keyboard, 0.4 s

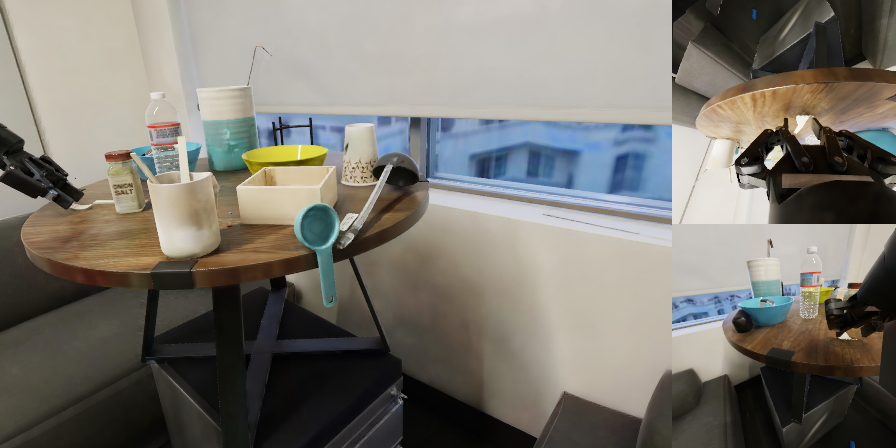R -501 202 725, 66 74 12, -20 2 98, 47. Camera 226, -2 36 93, 100 5 0

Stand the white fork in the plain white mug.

> x1
